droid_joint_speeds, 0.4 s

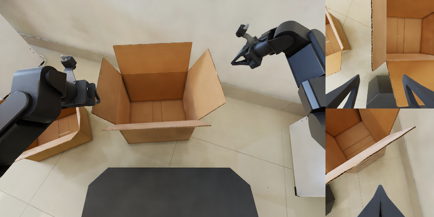R joints -44 29 18 -56 -46 63 72, 663 -258 458, 26 47 -85, 87 -49 0, 0. L joints 16 -44 -30 120 41 47 -88, 475 272 464, 32 -8 -95, 7 -99 11, 69. Torso joints 280. Base. Camera 219 26 863, 50 0 -87, 0 -100 0

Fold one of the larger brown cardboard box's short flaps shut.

[0.00, 0.00, 0.00, 0.00, 0.00, 0.00, 0.00, 1.00, 0.00, 0.00, 0.00, 0.00, 0.00, 0.00, 0.00, 0.30, 0.000, 0.050, -0.005, 0.016]
